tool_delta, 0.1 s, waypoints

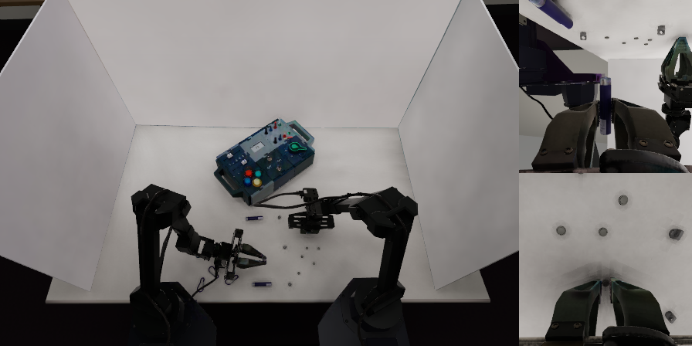R 140 1065 397, -13 99 0, -99 -13 -1, 7. L -13 973 271, 96 25 -15, 15 0 99, 12. Camera 1078, -2 86 51, 100 2 0

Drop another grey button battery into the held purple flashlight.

R527535459501500500497 L500500500501501500488
